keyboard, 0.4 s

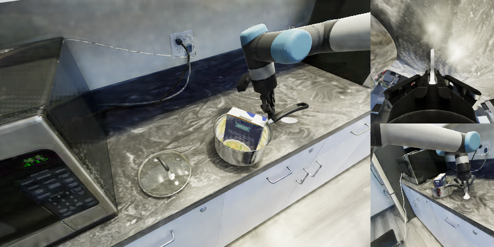R 285 440 516, 34 92 -18, 46 0 89, 11. Camera 492, -5 67 74, 100 8 0

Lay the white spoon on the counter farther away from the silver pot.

> d15 f1 w11 e1 x11
